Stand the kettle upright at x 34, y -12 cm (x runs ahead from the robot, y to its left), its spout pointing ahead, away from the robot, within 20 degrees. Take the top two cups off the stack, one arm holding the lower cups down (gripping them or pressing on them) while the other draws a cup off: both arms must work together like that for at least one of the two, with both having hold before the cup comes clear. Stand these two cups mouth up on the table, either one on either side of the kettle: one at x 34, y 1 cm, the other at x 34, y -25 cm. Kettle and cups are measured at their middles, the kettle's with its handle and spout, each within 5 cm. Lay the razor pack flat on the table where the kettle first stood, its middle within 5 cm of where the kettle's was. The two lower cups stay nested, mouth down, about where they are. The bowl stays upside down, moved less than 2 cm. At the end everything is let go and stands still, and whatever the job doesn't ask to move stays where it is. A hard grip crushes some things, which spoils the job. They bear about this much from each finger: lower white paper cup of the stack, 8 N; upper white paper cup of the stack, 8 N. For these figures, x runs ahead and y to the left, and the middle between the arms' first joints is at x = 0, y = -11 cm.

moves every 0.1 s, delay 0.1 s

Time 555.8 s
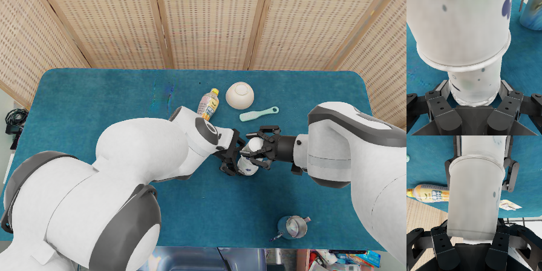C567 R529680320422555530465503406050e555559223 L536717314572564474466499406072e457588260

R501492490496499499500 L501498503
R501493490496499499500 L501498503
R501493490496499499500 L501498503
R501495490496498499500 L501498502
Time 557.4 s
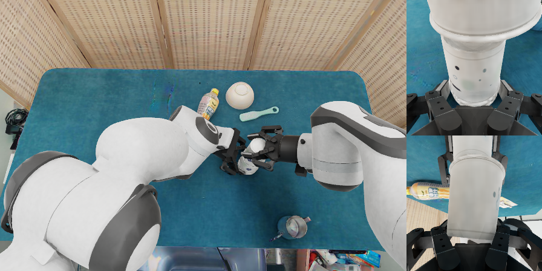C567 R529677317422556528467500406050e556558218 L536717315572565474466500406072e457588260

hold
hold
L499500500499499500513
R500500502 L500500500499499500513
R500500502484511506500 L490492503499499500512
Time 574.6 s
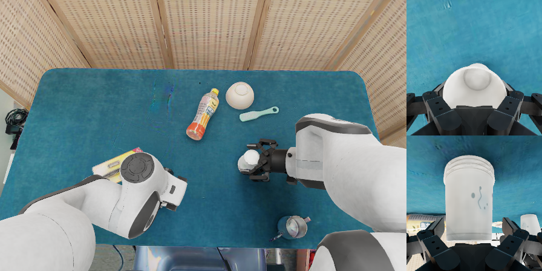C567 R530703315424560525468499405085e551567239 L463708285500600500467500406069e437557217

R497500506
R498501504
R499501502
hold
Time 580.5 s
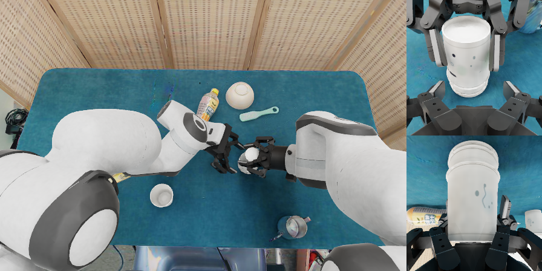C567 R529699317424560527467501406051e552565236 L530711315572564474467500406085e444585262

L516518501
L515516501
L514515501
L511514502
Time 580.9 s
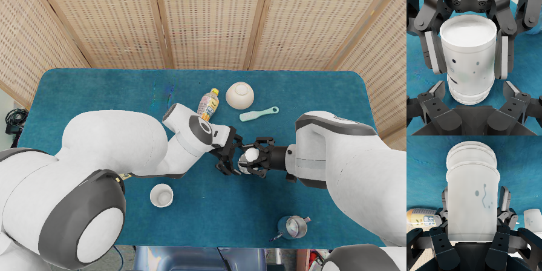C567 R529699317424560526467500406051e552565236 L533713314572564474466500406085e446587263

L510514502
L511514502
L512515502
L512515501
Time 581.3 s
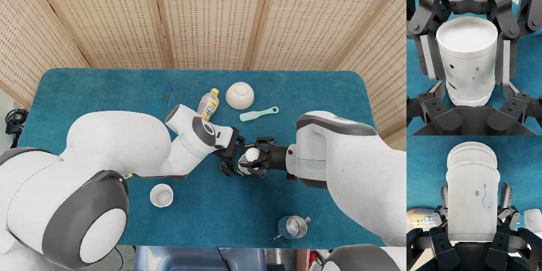C567 R530699317425560527467500406051e552565236 L535713314572564474466500406085e447587263

L510514502
L507514503
L505513504
L504512504
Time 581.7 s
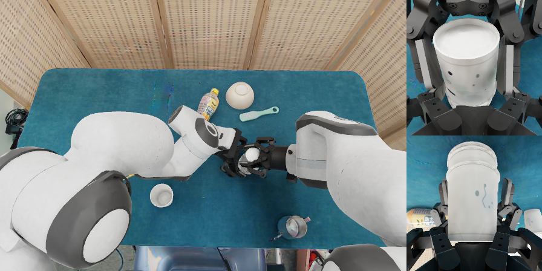C567 R530699317425560527467500406051e552565236 L537714313572564474466500406085e447588264

L504512504
L504511503
L503509502
L502505501
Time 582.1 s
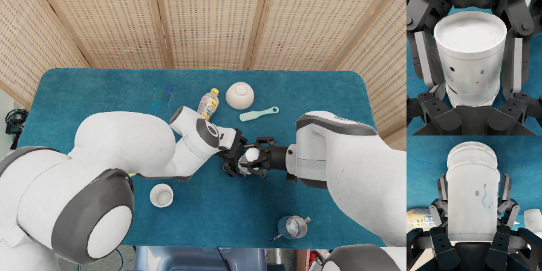C567 R530699317425560527467500406051e552565236 L538717314572564474467500406085e448590265

hold
L499498501
L498497500
L498497499
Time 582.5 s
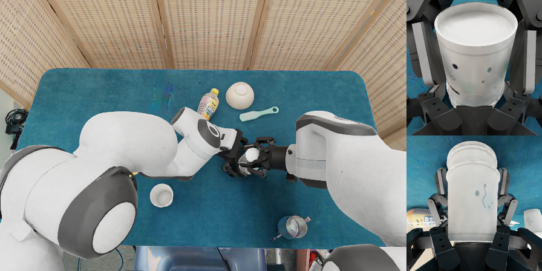C567 R529699317425560526467500406051e552565236 L538717314573564474467500406085e448591266

L497498499
L497498498
L497498498
L497498498
L497498498
L498498498
L498498498
L498498497
L498499497
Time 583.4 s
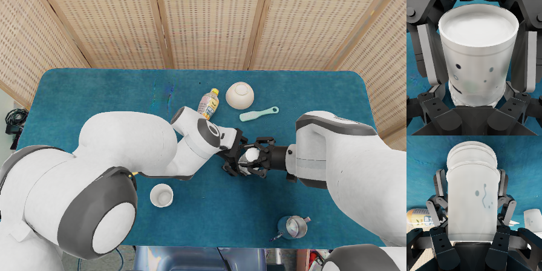C567 R529699317425560526467500406051e552565236 L538717315572564475467500406085e448591265

L498499497
L499500497
hold
hold
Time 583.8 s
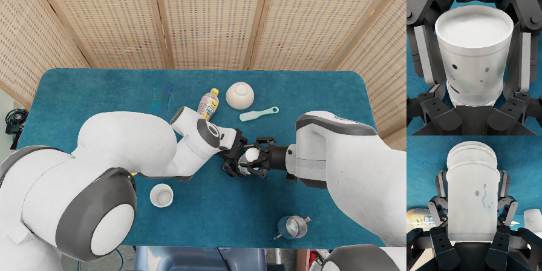C567 R529699317425560526467500406051e552565236 L538717314572564475467500406085e448590265

hold
hold
hold
L501500501500500500486
L501500501500500500486
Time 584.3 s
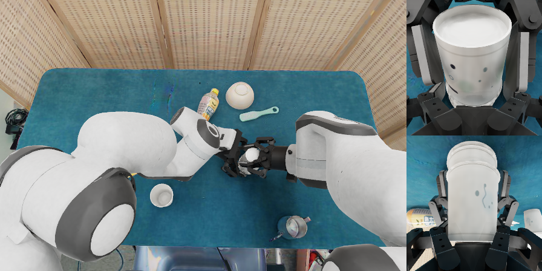C567 R529699317425560526467500406051e552565236 L538717314572564475467500406084e448590265

L501500501500500500488
hold
hold
hold
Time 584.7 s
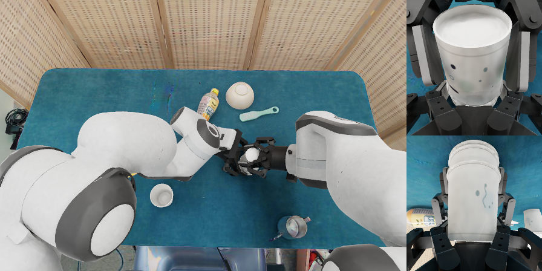C567 R529699317424560526467500406051e552565236 L538717314572564475467500406072e448590265

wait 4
R500498500
R500496500
R501492500
R501488500
R502480499
R503473498
R503467497
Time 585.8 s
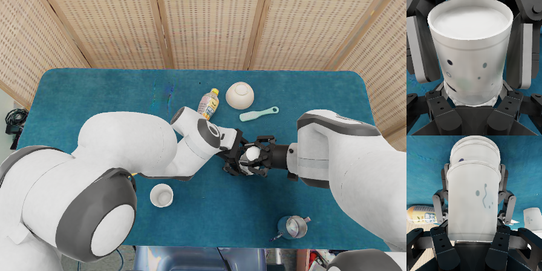C567 R530696317424560526468501405051e553563233 L538717314572564475467500406072e448590265

R503464496
R503467494
R503472493
R503479493
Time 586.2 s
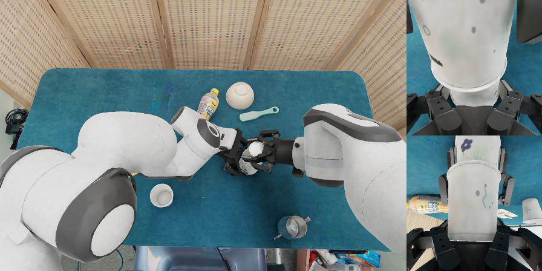C567 R531686318424559526468501405051e554560227 L538717314572564475467500406072e448590265

R504485493498502499500
R504489494498502498500
R504491495498502498500
R504491495498502498500
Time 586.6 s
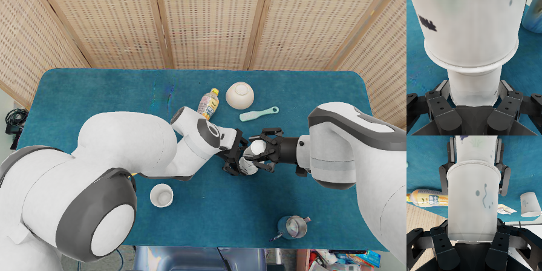C567 R531682317423559526468501405051e556559222 L538717314572564475467500406072e448590265

R504490496498502498500
R504491496498502498500
R504494496498502499500
R504497496
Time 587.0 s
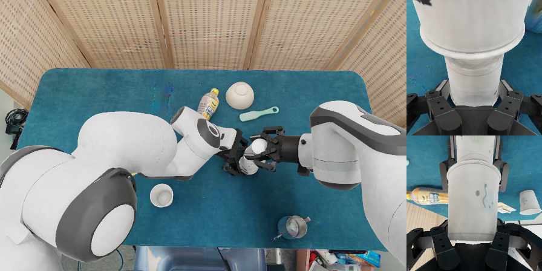C567 R531679317423559526468501405051e556558220 L538717314572564475467500406072e448590265

R504499496
R503500496
R503500496
R503500497
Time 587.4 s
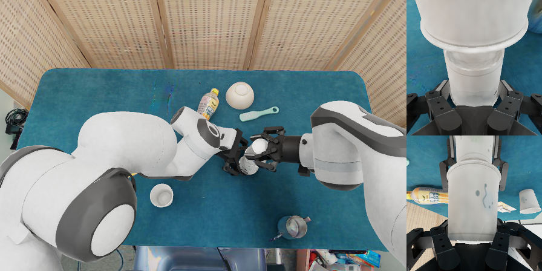C567 R531679316424559526468500405051e557558219 L538717314572564475467500406072e448590265

R502499498
R501499499
hold
hold
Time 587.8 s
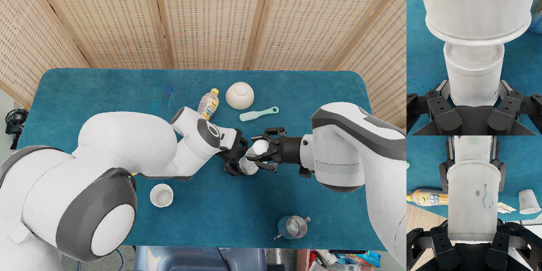C567 R532679316424560527466500406051e557558218 L538717314572564475467500406072e448590265

hold
hold
hold
hold
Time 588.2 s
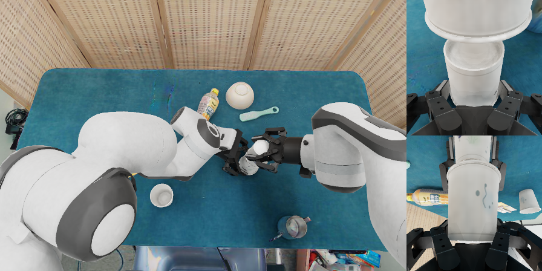C567 R532678316424560527466500406051e557557217 L538717314572565474467500406072e448590265

hold
hold
hold
hold
L500499500500500500513
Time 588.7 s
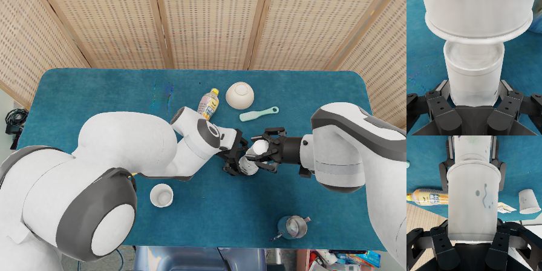C567 R532678316424560527467500406051e557557217 L538717314572565474467500406072e448590265

L500499500500500500513
R500502501485512505500 L489491503500500500512
R500502501469525510500 L479483507
R500502501462530513500 L468474511
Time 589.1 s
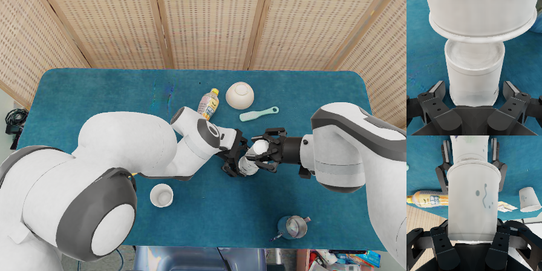C567 R532678316424560527458487410051e557557217 L537717314572565474466500406085e447589265

R500501501462530513500 L460465513
R500501501464528512500 L456460513
R501501501476520508500 L466468505
R500501501475520509500 L468467500
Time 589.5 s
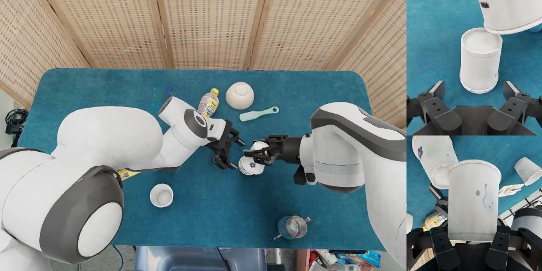C567 R532679316425560527439451438051e557557217 L527709321573564474467500406085e443586263

R500501501471523510500 L469467496
R500501501469525511500 L470467495
R500501501465528512500 L468461496502499494500
R500501501462530513500 L467455496503497488500
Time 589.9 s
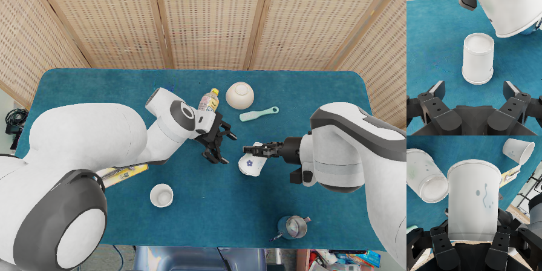C567 R532679316425560527434430472051e557557217 L520701322573563474467500406085e439581259

R500501501467526511500 L472460494504496486500
R500501501465528512500 L474458492505495482500
R500501501462531513500 L478455490506494480500
R501501501468526511500 L485461489506495483500
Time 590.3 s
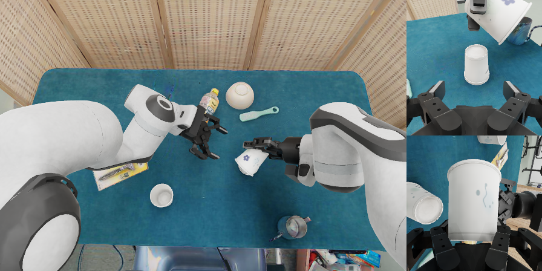C567 R532679316425560527443420520051e557557217 L512690323582552477470506405085e433576255

R500501501465528513500 L488460489507494481500
R500500501462530514500 L491460490507494480500
R500500501469525511500 L495468490506494483500
R500500501465528512500 L500475491506494485500
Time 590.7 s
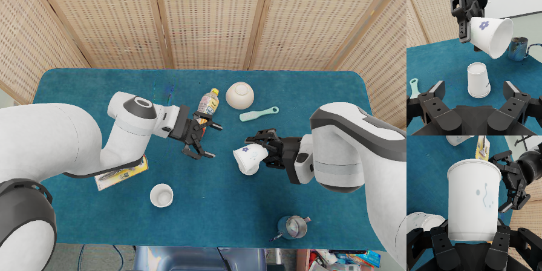C567 R532679316425561527465430562051e557557217 L508681321591537482476513404085e429573252

R500500501460532514500 L507480492506494486500
R500500501463530513500 L513488493505495490500
R500500501471523511500 L515494494505496493500
R500500501479517508500 L514498496504497496500
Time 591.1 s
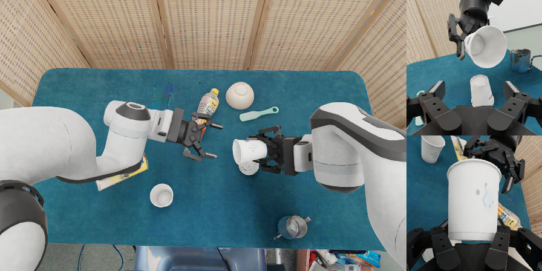C567 R532679316425561527496456590051e557557217 L511677320595528485480517404085e427572251

R500500501484513506500 L512500498504497497500
R500500501487511505500 L510503500503497498500
R499500500488509505500 L510505501503497499500
R499500500489509504500 L511507501503496499500
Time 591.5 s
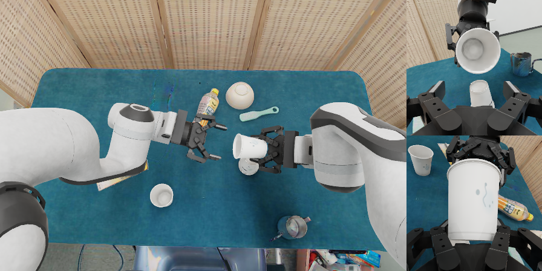C567 R532679316425561527510470595051e557557217 L513677319595527484479518404085e428572251

R499500500490508504500 L512508502503496499500
R499500500493506503500 L511507502504496499500
R500500501496503502500 L508506502504497499500
R500500501 L505505503504497499500
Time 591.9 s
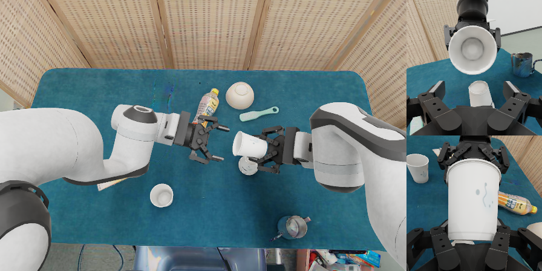C567 R532679316425561527517479596051e557557217 L515678318595526485479518404085e428573252

L504504504503497499500
L503503504503496499500
L503503505503496499500
L503503503503497500500
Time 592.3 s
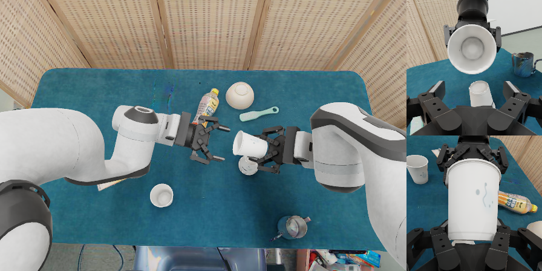C567 R532679316425561527518479596051e557557217 L516678319596526486481519404085e428573252

L502503500
L501501499
hold
hold
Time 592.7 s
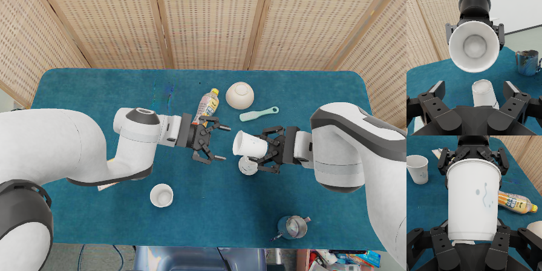C567 R532679316425561527518479596051e557557217 L517679319596526488483521404085e429573252

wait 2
L504496498
L509494497
L516490495
L521487493
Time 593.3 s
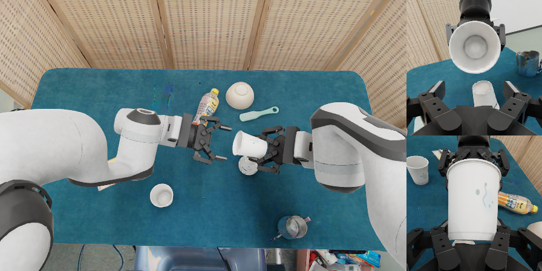C567 R532679315425560527518479596051e557557217 L518678319596525489483521404085e429573252

L522484493
L521482492
L517481493
L513480493
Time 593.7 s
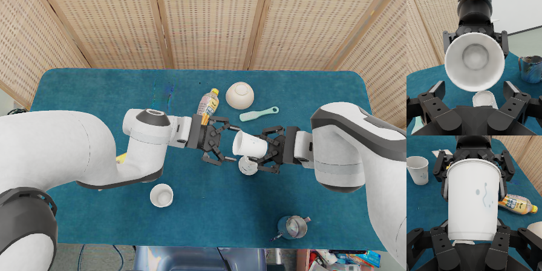C567 R532679316425560527517479596051e557557218 L526675317596525488483522404085e431572251

L511480492
L510480492
L506484493
L503489495498499502500
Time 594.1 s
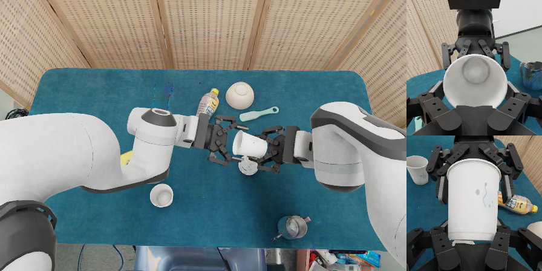C567 R532679316425560526517480596051e557558218 L530671316596525488482523404085e433570248

L499493497498499502500
L498495498497499502500
L498496498497500501500
L498496498
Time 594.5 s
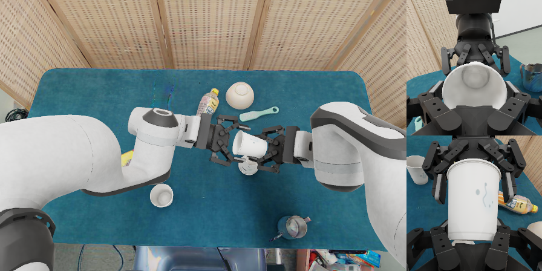C567 R532679316425560526517480596051e557558218 L530670315596525489483522404085e433569247

L498496498
L498496498
L498497498
L498498498
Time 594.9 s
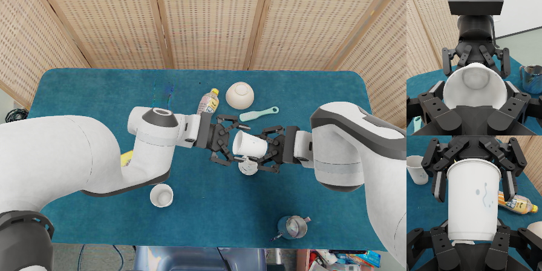C567 R532679316425560526517480596051e557558218 L530669315596526489483521404085e434569246

L499500498
L499501499
hold
hold
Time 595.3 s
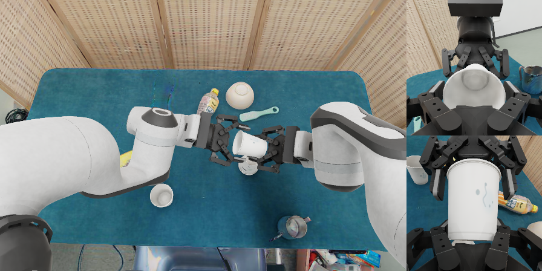C567 R532679316425560526517480596051e557558218 L530669315596526489483520404085e434568245

hold
hold
hold
hold
hold
